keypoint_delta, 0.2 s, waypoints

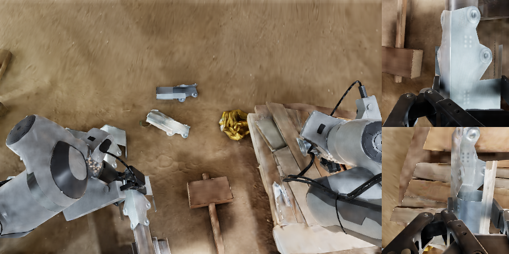R 324 840 351, 3 93 38, 25 36 -90, 47. L -149 866 218, 45 88 -14, -88 41 -25, 77. Camera 975, 0 90 43, 100 0 0

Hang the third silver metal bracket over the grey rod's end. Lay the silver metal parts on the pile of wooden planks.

R500500501497496511503504485 L500498499490504497509496503
